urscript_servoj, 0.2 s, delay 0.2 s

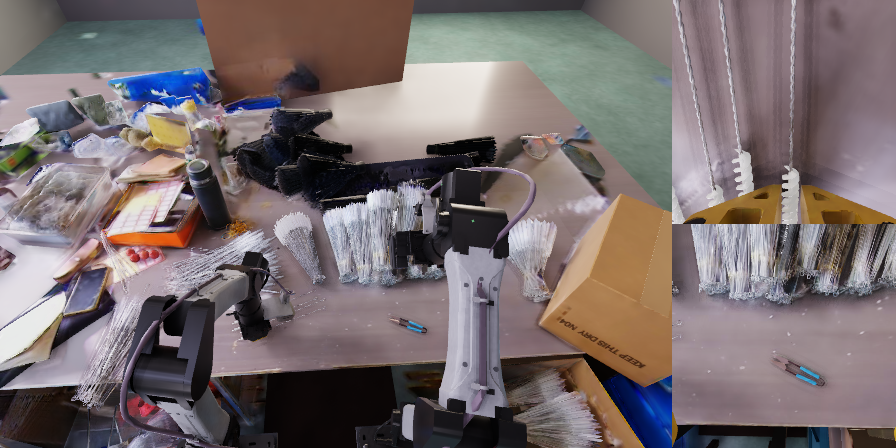R joints -12 77 98 -84 -6 -10, 274 -231 302, 48 2 -88, 0 -100 -2, 94. L joints -10 97 54 -48 0 60, 267 145 15, -1 1 -100, -94 -35 1, 7. Camera -119 -34 854, 66 -4 -75, -6 -100 0
servoj([-0.2119, 1.3369, 1.7039, -1.4600, -0.1108, -0.1751]) # right
rq_move(0) # right
servoj([-0.1707, 1.6920, 0.9489, -0.8431, 0.0060, 1.0460]) # left
rq_move(236) # left

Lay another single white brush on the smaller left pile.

servoj([-0.1091, 1.6187, 1.0060, -0.9256, 0.0537, 1.1128]) # left
rq_move(255) # left
